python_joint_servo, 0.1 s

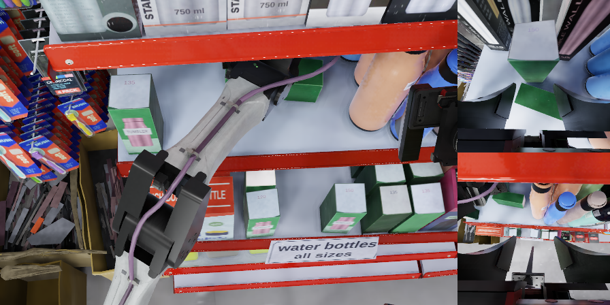R joints -16 58 74 -52 -14 -9, 274 -273 296, 83 1 -56, 0 -100 -1, 87. L joints -37 135 117 -16 -39 -23, 550 -66 130, 89 12 -44, 13 -99 -2, 86. Camera 18 32 884, 38 -4 -93, -11 -99 0
right.servo_j([-0.275, 1.014, 1.298, -0.901, -0.238, -0.156])
right.gripper.move(0.087)
left.servo_j([-0.647, 2.359, 2.039, -0.283, -0.686, -0.393])
left.gripper.move(0.086)

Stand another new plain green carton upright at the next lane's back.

left.servo_j([-0.648, 2.356, 2.040, -0.281, -0.690, -0.396])
left.gripper.move(0.087)
